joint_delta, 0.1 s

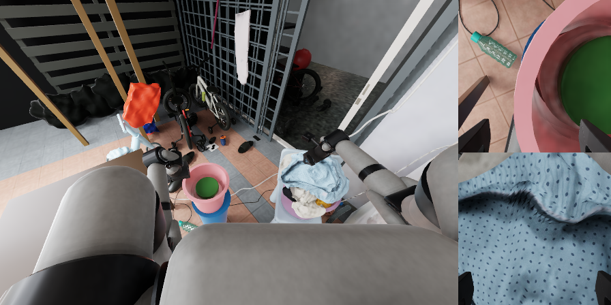R joints -19 35 -14 -83 -5 55 -38, 581 -355 767, 35 2 -93, 47 -87 16, 73. L joints 9 8 17 -116 34 89 20, 467 278 762, 32 -2 -95, 23 -97 10, 52. Torso joints 626. Base. Camera 62 59 1355, 69 0 -73, 1 -100 0

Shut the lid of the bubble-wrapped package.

R481540504522492469462502 L500500500500500500500501
